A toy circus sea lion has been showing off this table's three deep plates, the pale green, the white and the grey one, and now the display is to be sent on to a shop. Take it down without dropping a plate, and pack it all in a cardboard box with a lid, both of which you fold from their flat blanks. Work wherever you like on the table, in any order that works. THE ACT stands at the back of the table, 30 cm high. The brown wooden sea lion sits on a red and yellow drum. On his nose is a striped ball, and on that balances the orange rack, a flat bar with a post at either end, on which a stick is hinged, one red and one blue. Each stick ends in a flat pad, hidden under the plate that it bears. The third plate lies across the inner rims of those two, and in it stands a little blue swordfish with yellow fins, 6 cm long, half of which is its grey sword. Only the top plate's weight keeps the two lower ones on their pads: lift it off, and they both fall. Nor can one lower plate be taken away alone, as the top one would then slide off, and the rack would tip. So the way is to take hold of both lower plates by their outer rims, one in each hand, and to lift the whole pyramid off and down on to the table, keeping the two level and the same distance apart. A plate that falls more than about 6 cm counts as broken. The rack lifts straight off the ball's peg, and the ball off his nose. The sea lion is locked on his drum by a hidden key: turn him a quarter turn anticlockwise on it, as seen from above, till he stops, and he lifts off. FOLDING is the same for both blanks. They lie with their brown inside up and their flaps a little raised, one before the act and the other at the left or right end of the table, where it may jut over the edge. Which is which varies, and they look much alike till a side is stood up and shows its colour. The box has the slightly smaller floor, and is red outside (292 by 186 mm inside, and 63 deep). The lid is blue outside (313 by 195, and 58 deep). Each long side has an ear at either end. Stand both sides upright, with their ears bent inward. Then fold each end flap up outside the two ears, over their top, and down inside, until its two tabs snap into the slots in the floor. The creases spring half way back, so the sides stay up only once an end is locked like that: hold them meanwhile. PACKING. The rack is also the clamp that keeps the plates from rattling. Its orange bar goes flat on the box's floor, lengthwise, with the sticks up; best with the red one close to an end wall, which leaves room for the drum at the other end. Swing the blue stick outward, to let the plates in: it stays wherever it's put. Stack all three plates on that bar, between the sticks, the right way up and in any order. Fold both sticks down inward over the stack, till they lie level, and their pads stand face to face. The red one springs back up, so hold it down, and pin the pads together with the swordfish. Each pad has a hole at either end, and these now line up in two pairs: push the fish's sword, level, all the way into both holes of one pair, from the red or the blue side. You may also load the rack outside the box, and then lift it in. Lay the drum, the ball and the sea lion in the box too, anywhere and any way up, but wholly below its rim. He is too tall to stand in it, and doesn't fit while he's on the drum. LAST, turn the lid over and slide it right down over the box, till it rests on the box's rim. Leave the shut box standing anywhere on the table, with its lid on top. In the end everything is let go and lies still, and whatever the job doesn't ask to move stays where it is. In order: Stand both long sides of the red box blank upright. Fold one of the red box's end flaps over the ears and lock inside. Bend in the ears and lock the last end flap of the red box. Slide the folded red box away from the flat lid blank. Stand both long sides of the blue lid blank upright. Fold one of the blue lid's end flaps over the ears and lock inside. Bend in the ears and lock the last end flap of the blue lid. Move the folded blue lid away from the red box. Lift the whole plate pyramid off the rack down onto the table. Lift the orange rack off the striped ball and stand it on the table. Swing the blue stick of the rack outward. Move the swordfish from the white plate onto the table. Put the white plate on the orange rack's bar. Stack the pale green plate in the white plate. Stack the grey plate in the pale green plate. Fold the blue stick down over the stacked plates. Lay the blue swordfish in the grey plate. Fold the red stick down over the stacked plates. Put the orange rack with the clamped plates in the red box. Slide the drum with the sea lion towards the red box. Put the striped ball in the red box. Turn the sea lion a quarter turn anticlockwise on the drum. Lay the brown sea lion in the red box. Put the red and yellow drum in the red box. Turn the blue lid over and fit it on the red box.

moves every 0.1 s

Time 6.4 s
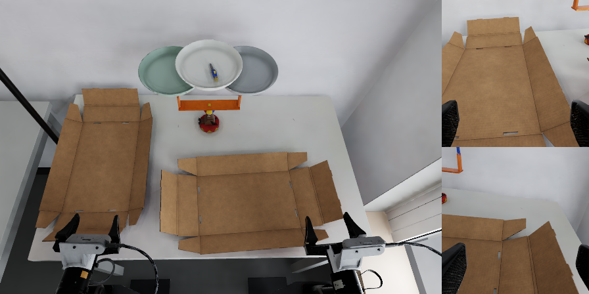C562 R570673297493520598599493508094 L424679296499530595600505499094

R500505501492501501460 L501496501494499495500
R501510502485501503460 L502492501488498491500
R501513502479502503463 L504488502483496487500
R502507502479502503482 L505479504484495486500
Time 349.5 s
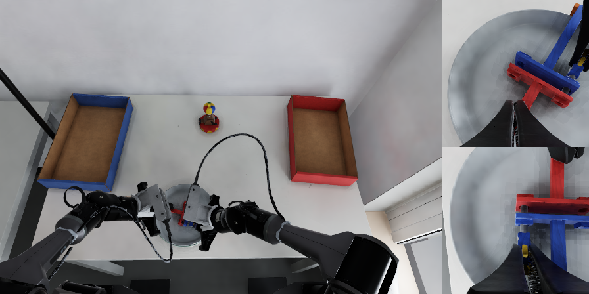C562 R487701296451587508518501598009 L468695308560576524535502406005

R503501501 L498506496
R503501501 L498507496
R502501501 L497507496
R502501501 L497506496
R502501501 L498506496
R502501501 L498507496
R501501501 L498507496
R499501501500501499492 L497507496
R498501501 L497506496
R496500501500502500492 L497507496
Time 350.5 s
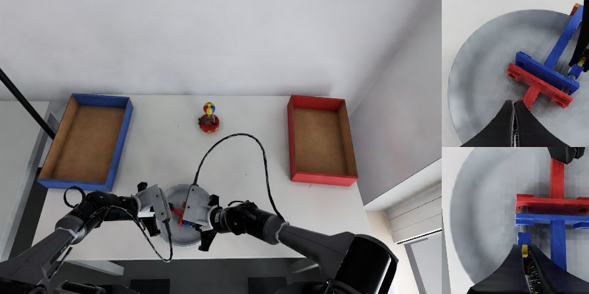C562 R487701296452587509519501598009 L468695308560576524535502406005

R495500502 L498507496
R494500502 L498507496
R495501502 L498506496
R496501502 L498507495498501502500
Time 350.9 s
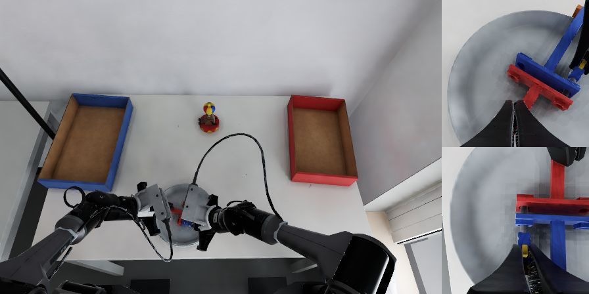C562 R486701296452588509520501598009 L467695308560576525536503407005

R497500501 L498507495498501502500
R498501501 L498506495498502502500
R498501501 L498506495498502502500
R498501501 L499506495498502502500
L499506495
L499506495
L498506495
L499506495
L499506495
L499506495
L499506495
R498501501 L497496497498501501500
R498501501500501500492 L495485500498500500500
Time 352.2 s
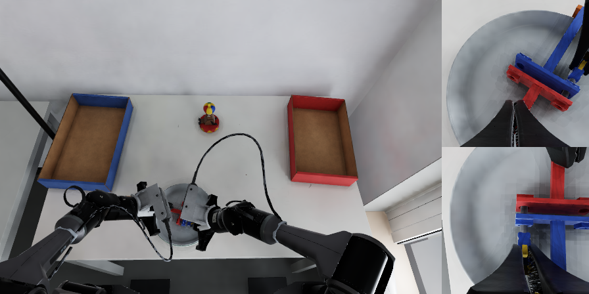C562 R485701297452587509520501598009 L467695308559577524535502407005

R498501501 L487480502
R499501501 L483476504
L484476507
R501501499500501499492 L486477507503501499500
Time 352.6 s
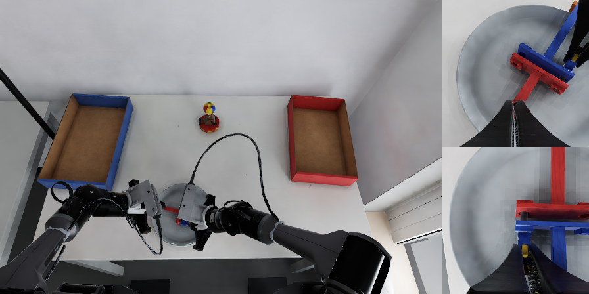C562 R484701297452587509521501598009 L462692308558578521535499406005

R501501499 L488479507503500499500
L490480507503500499500
R501500500 L492482506503500499500
L493483506503500499500
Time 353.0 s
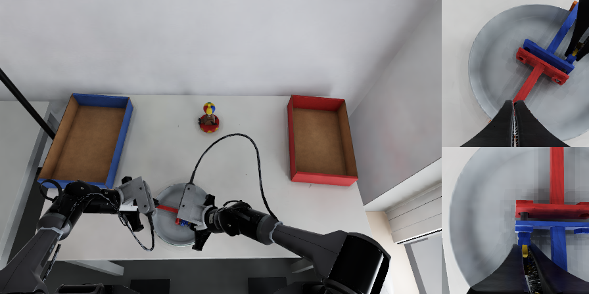C562 R484701297452587510522501598009 L458689308558579521535498406005

L494484506503500499500
R502501500 L496485506503500499500
R500501500 L498487506503500499500
R499500500 L500488505503500499500
